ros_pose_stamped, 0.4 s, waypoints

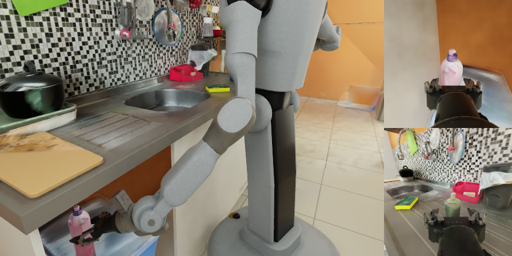R 498 -398 83, 53 81 -26, 83 -55 0, 88. L 197 733 -301, 76 47 -45, 53 -85 0, 79. Camera -511 885 304, 69 -62 -37, -67 -74 0
right_pose: {position: {x: 0.4980, y: -0.3980, z: 0.0830}, orientation: {x: -0.700, y: -0.376, z: -0.535, w: 0.288}}
right_gripper: {position: 0.0884}
left_pose: {position: {x: 0.1968, y: 0.7332, z: -0.3014}, orientation: {x: -0.820, y: -0.232, z: -0.503, w: 0.144}}
left_gripper: {position: 0.0790}

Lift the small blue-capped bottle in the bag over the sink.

right_pose: {position: {x: 0.4992, y: -0.3937, z: 0.0832}, orientation: {x: -0.696, y: -0.381, z: -0.536, w: 0.289}}
right_gripper: {position: 0.0179}
left_pose: {position: {x: 0.1961, y: 0.7333, z: -0.3012}, orientation: {x: -0.816, y: -0.233, z: -0.509, w: 0.143}}
left_gripper: {position: 0.0791}
